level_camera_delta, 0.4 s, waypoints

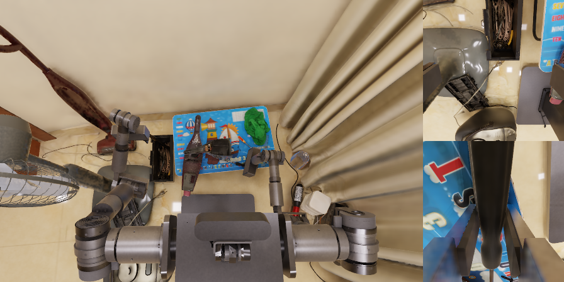R 195 1433 326, -20 98 6, -27 0 -96, 16. L -370 1180 392, 1 100 -2, 100 -1 0, 80. Camera 1448, 0 95 32, 100 0 0

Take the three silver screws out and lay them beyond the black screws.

R499500500500500500494 L500500500500500500494
